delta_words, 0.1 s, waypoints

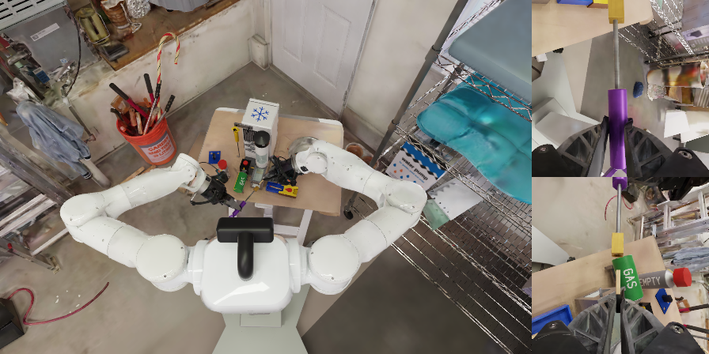R -2 1076 540, -72 69 0, -62 -65 44, 2. L -103 1071 412, 70 65 -29, 52 -74 -42, 16. Camera 1199, 0 89 45, 100 0 0

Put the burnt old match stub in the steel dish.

R right 62 down 13 away 41 tipaway 1 cw 10 tipright 3 close 2 L right 0 tipaway 0 close 16
